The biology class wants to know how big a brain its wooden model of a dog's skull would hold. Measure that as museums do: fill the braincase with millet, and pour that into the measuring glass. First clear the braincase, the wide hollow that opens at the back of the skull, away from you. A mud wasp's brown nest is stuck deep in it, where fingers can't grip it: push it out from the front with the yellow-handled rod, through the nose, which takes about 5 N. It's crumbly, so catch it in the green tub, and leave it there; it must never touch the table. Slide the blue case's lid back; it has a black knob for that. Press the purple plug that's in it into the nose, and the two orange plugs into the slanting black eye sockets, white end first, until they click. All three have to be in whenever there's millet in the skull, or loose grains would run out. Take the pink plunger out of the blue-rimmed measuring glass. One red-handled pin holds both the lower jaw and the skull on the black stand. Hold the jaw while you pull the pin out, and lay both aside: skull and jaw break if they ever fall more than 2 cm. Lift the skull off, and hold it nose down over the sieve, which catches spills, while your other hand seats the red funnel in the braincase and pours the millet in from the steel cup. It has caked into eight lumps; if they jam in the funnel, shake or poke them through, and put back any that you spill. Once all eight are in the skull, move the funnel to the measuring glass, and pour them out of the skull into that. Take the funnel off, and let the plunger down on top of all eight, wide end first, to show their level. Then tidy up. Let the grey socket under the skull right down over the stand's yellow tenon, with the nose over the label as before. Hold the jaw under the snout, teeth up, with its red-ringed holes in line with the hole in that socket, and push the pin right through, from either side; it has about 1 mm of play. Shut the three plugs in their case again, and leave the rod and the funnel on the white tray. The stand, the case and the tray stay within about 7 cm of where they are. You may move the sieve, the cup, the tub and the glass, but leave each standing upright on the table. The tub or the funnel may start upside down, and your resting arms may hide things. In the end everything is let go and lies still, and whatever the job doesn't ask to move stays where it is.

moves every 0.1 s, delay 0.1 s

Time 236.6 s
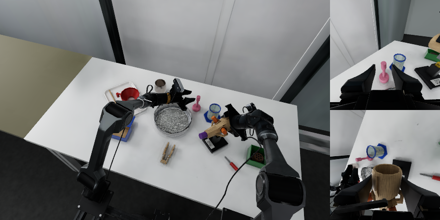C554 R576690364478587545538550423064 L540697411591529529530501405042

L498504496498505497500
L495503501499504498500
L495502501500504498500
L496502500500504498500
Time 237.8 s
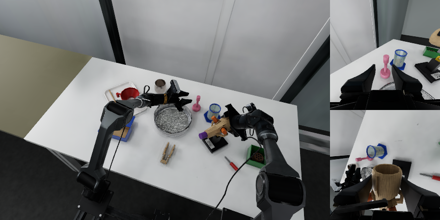C554 R576690364478587545538550423064 L537702414592528526527499404042

L502496493500503499500
L502497494500503499500
L502497496
L501498498
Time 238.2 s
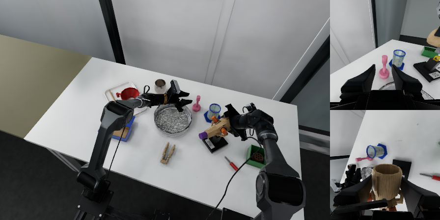C554 R576690364478587545538550423064 L537702413593528524525499403042

hold
hold
hold
L509501503
L518503505
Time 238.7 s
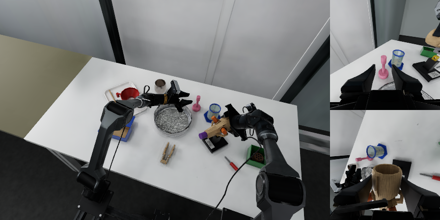C554 R576690364478587545538550423064 L538702413593527523524499403042

L523506506
L524511504
L520512504
L512511503
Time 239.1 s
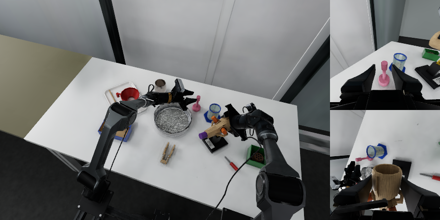C554 R576690364478587545538550423064 L544701415594525522523499403042

L509510503
L509509503
L509509504
L510509503
